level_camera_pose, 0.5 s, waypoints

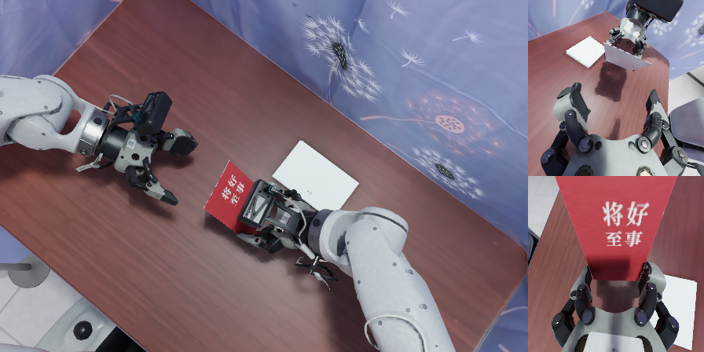R -12 868 103, -75 60 27, 42 11 90, 88. L -124 816 161, 88 33 -34, -19 -40 -90, 101. Camera 956, 1 98 19, 100 -1 0
R497717276425560527542511590088 L469704290588533466481460410101

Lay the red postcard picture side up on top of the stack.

R522721284470595511555508583077 L479706309572563472521441422100
